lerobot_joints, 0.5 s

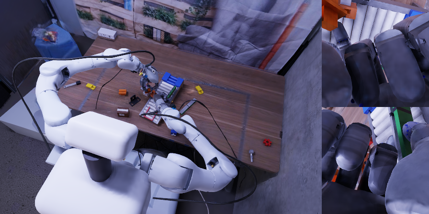R joints -34 -49 -50 -127 -118 35 22, 522 -22 106, 89 -20 -42, -22 -98 1, 12, tips -45 -154 235, -44 -174 237, -19 -135 144, 4 -133 146, 21 -137 140. L joints -21 54 87 -101 19 -20 -39, 515 88 158, -3 33 -94, 73 -64 -25, 15, tips -77 154 214, -78 179 215, -35 142 113, -14 142 110, 7 145 107. Camera -170 -242 1221, 48 18 -86, 34 -94 0
{"right_j1.pos": -33.8, "right_j2.pos": -49.0, "right_j3.pos": -50.0, "right_j4.pos": -127.2, "right_j5.pos": -117.7, "right_j6.pos": 35.1, "right_j7.pos": 22.3, "right_grip.pos": 12, "right_thumb_x.pos": -44.9, "right_thumb_y.pos": -153.9, "right_thumb_z.pos": 235.2, "right_index_x.pos": -44.0, "right_index_y.pos": -174.4, "right_index_z.pos": 236.8, "right_middle_x.pos": -18.9, "right_middle_y.pos": -135.5, "right_middle_z.pos": 143.5, "right_ring_x.pos": 4.3, "right_ring_y.pos": -132.6, "right_ring_z.pos": 146.3, "right_little_x.pos": 21.1, "right_little_y.pos": -136.9, "right_little_z.pos": 139.7, "left_j1.pos": -21.3, "left_j2.pos": 53.6, "left_j3.pos": 87.1, "left_j4.pos": -100.8, "left_j5.pos": 18.7, "left_j6.pos": -19.7, "left_j7.pos": -38.6, "left_grip.pos": 16, "left_thumb_x.pos": -77.3, "left_thumb_y.pos": 153.5, "left_thumb_z.pos": 213.8, "left_index_x.pos": -77.6, "left_index_y.pos": 178.8, "left_index_z.pos": 215.2, "left_middle_x.pos": -35.1, "left_middle_y.pos": 141.8, "left_middle_z.pos": 113.5, "left_ring_x.pos": -13.9, "left_ring_y.pos": 141.7, "left_ring_z.pos": 109.6, "left_little_x.pos": 7.1, "left_little_y.pos": 145.0, "left_little_z.pos": 107.1}

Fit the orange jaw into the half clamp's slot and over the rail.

{"right_j1.pos": -32.7, "right_j2.pos": -43.7, "right_j3.pos": -54.6, "right_j4.pos": -126.2, "right_j5.pos": -123.1, "right_j6.pos": 33.8, "right_j7.pos": 20.5, "right_grip.pos": 0, "right_thumb_x.pos": -45.0, "right_thumb_y.pos": -153.8, "right_thumb_z.pos": 235.3, "right_index_x.pos": -44.0, "right_index_y.pos": -174.4, "right_index_z.pos": 236.8, "right_middle_x.pos": -18.9, "right_middle_y.pos": -135.4, "right_middle_z.pos": 143.7, "right_ring_x.pos": 4.3, "right_ring_y.pos": -132.6, "right_ring_z.pos": 146.3, "right_little_x.pos": 21.1, "right_little_y.pos": -136.9, "right_little_z.pos": 139.7, "left_j1.pos": -21.3, "left_j2.pos": 53.6, "left_j3.pos": 87.1, "left_j4.pos": -100.8, "left_j5.pos": 18.7, "left_j6.pos": -19.7, "left_j7.pos": -38.6, "left_grip.pos": 0, "left_thumb_x.pos": -77.3, "left_thumb_y.pos": 153.5, "left_thumb_z.pos": 213.8, "left_index_x.pos": -77.5, "left_index_y.pos": 178.7, "left_index_z.pos": 215.1, "left_middle_x.pos": -35.1, "left_middle_y.pos": 141.7, "left_middle_z.pos": 113.6, "left_ring_x.pos": -13.9, "left_ring_y.pos": 141.7, "left_ring_z.pos": 109.6, "left_little_x.pos": 7.1, "left_little_y.pos": 145.0, "left_little_z.pos": 107.1}
